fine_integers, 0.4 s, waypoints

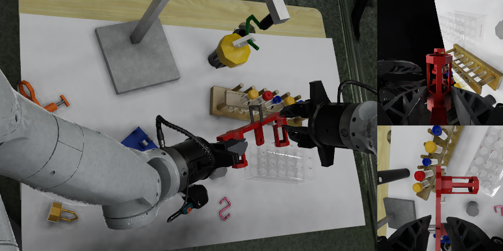R 328 -290 213, 29 15 -95, -92 -22 -32, 22. L 295 -190 196, 31 -89 -32, 22 40 -89, 29. Camera 149 203 924, 22 -38 -90, -10 -93 37
32776,-29025,21293,-22309,17465,-2003,2205,29543,-18956,19647,149,22768,-15398,2903

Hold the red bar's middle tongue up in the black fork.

32824,-28813,21289,-22181,17475,-1950,2316,29582,-18741,19539,-269,22938,-15384,52
